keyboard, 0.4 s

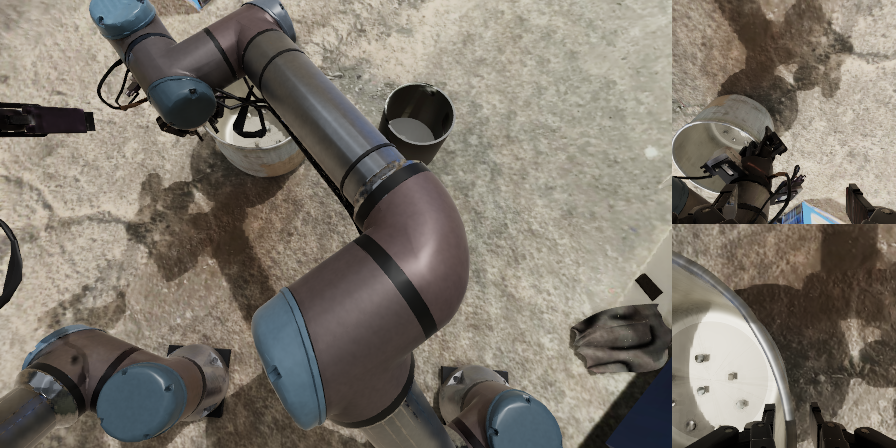R -296 674 393, -2 100 1, -86 -1 -51, 31. L -366 394 246, 5 86 50, -100 3 5, 87. Camera 830, -2 96 26, 100 2 0

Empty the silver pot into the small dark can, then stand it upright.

R> r1 x30
